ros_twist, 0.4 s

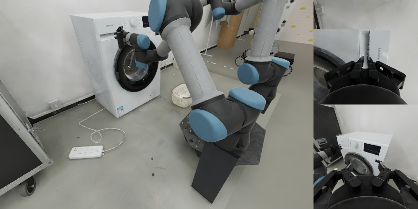R 694 -243 874, 79 46 -41, 50 -86 -1, 85. L 874 202 748, 100 0 -2, 2 1 100, 13. Camera -64 766 948, 56 -57 -60, -71 -70 0

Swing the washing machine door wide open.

right_twist: {linear: {x: 0.000, y: 0.000, z: 0.000}, angular: {x: 0.00, y: 0.00, z: 0.00}}
right_gripper: {position: 0.085}
left_twist: {linear: {x: -0.005, y: -0.057, z: -0.007}, angular: {x: 0.00, y: 0.42, z: 0.00}}
left_gripper: {position: 0.020}
